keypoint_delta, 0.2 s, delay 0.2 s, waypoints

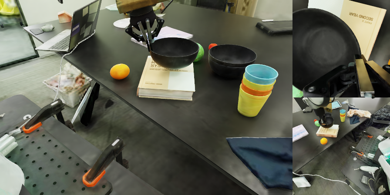R 4 271 648, 20 98 0, -97 20 -10, 4. Camera 410, -2 60 80, 100 3 0

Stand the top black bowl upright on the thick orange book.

R487509494498500503507499505
